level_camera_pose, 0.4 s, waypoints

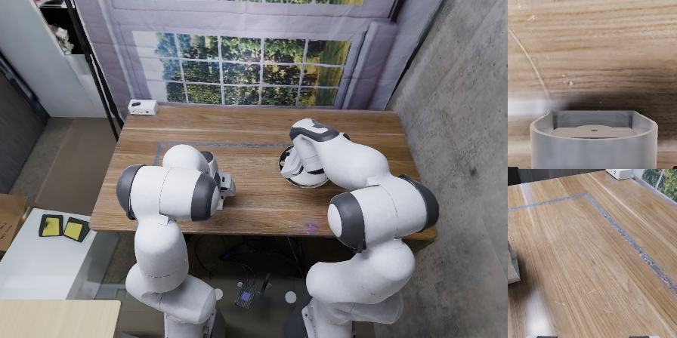R 138 977 708, -62 72 30, 43 0 90, 36. L -162 1133 619, 1 100 0, 100 -1 -3, 78. Camera 1217, 1 83 56, 100 -1 0
R535744427438572530543500590036 L460783405501600500600499497078

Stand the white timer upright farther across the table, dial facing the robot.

R534744427437572530543500590036 L460787407500600500600500497078
